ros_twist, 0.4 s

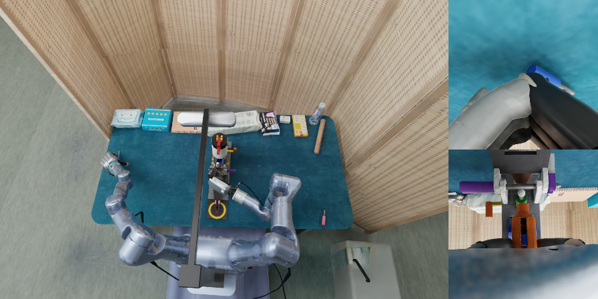R 385 2 198, 91 2 -41, -1 100 3, 27, tips -9 103 117, -23 122 145, -29 85 92, -45 83 82, -60 78 70. L 484 565 30, 45 -34 -83, 52 85 -7, 89, tips 0 73 135, 12 150 145, 19 65 66, 34 65 59, 50 71 53. Camera -83 -48 1322, 46 2 -89, 5 -100 0

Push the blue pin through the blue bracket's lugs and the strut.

right_twist: {linear: {x: 0.000, y: 0.000, z: 0.000}, angular: {x: 0.00, y: 0.00, z: 0.00}}
right_gripper: {position: 0.000}
right_thumb: {thumb_x: 0.000, thumb_y: 0.000, thumb_z: 0.000}
right_index: {index_x: 0.000, index_y: 0.000, index_z: 0.000}
right_middle: {middle_x: 0.000, middle_y: 0.000, middle_z: 0.000}
right_ring: {ring_x: 0.000, ring_y: 0.000, ring_z: 0.000}
right_little: {little_x: 0.000, little_y: 0.000, little_z: 0.000}
left_twist: {linear: {x: -0.010, y: -0.006, z: -0.012}, angular: {x: 0.00, y: 0.00, z: 0.00}}
left_gripper: {position: 0.095}
left_thumb: {thumb_x: 0.000, thumb_y: 0.000, thumb_z: 0.000}
left_index: {index_x: 0.000, index_y: 0.000, index_z: 0.000}
left_middle: {middle_x: 0.000, middle_y: 0.000, middle_z: 0.000}
left_ring: {ring_x: 0.000, ring_y: 0.000, ring_z: 0.000}
left_little: {little_x: 0.000, little_y: 0.000, little_z: 0.000}
